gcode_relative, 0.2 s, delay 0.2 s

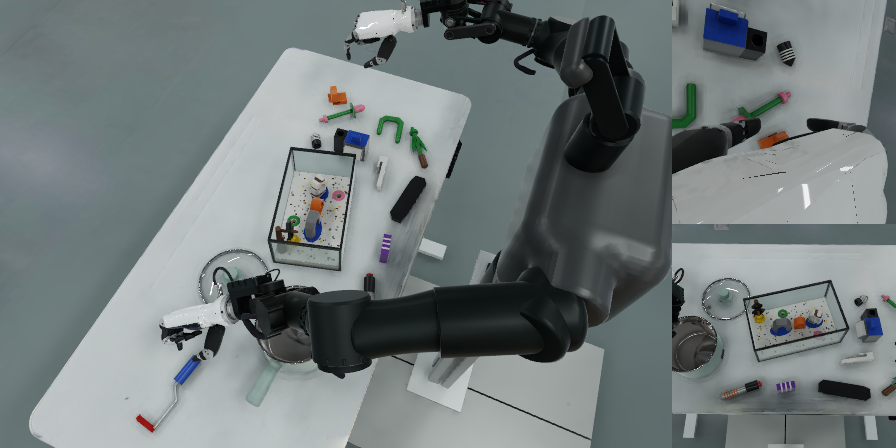R 485 -347 203, 28 44 -85, 90 20 39, 37, tips -29 95 192, -31 166 205, -32 117 142, -51 122 141, -69 129 139. L 523 409 60, 8 62 -78, 99 -17 -3, 32, tips 12 97 200, 12 160 209, 20 115 147, 38 118 146, 56 125 146. Camera 148 525 1002, 21 -46 -86, -91 -41 0

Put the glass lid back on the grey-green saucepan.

T1 G91 G1 X0.0 Y0.0 Z0.0 A0.0 B0.0 C0.0 S39.8
T2 G91 G1 X2.3 Y-22.3 Z6.4 A-2.6 B0.9 C-3.1 S49.2
T2 M100 (thumb) 0.0 -1.7 0.1
T2 M100 (index) 0.0 1.7 0.3
